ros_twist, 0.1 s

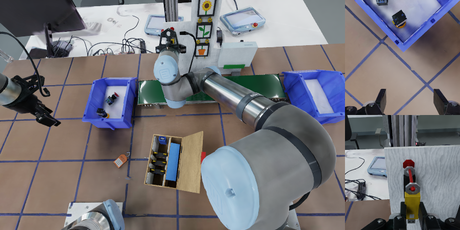R 789 3 274, 88 -4 -47, -5 -100 0, 19. L 436 472 270, 0 0 -100, -71 -71 0, 68. Camera 183 -26 814, 41 5 -91, -1 -100 -6

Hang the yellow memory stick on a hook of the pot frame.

right_twist: {linear: {x: 0.002, y: 0.001, z: -0.003}, angular: {x: 0.00, y: 0.00, z: 0.00}}
right_gripper: {position: 0.008}
left_twist: {linear: {x: 0.000, y: 0.000, z: 0.000}, angular: {x: 0.00, y: 0.00, z: 0.00}}
left_gripper: {position: 0.067}
